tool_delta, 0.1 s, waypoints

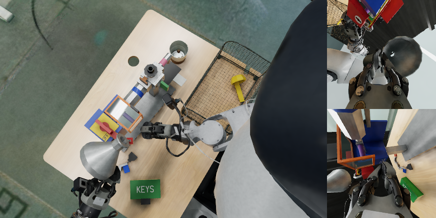R -72 921 116, -94 33 12, 33 94 -4, 0. L -147 775 -9, 44 3 90, -63 -71 32, 3. Camera 1107, 0 98 20, 100 0 0

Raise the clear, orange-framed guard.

R500500500500500500500 L500493489497501492497
